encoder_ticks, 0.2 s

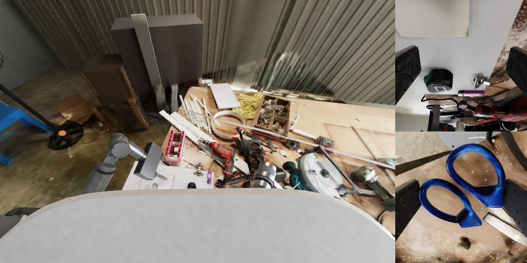R joints 116 -73 -135 -113 37 118 -91, 178 -217 33, -5 2 -100, 54 84 -1, 70. L joints -96 -89 126 -120 -31 108 -132, 348 168 110, -7 -46 -88, 99 -15 -1, 72. Torso joints 428. Base. Camera 62 1 833, 61 -1 -79, -1 -100 0
3363,1213,517,763,2464,3385,1016,70,951,1034,3477,683,1696,3277,550,72,428,0,0,2048

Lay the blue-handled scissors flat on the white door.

3379,1189,541,723,2478,3458,1038,28,951,1034,3477,683,1696,3277,550,72,428,0,0,2047
